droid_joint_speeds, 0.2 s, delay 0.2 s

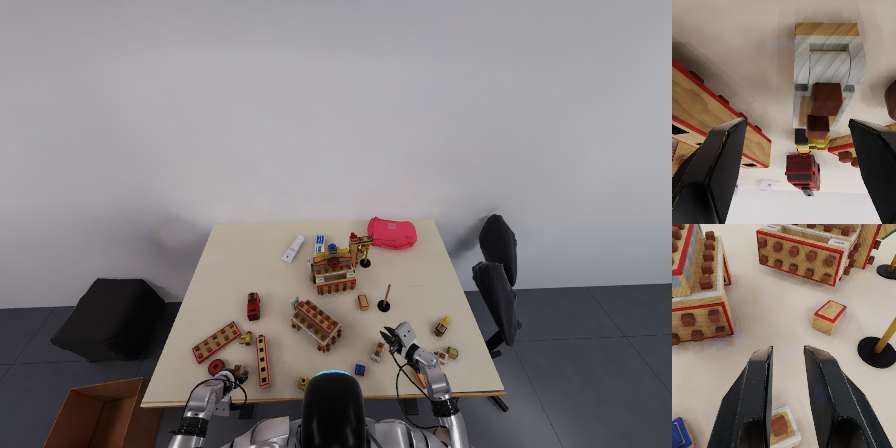R joints -6 -58 -20 -25 52 41 36, 295 -167 136, 69 64 -34, 68 -74 -1, 17. L joints 35 72 41 -24 100 -56 7, 182 311 50, 50 -6 -86, 6 100 -4, 58. Camera -61 -8 1004, 70 1 -72, 2 -100 1

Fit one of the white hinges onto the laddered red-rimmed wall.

[0.00, 0.00, 0.00, 0.00, 0.00, 0.00, 0.00, 0.79, 0.04, 0.26, -0.39, 0.18, -0.13, 0.48, -0.07, 0.30]
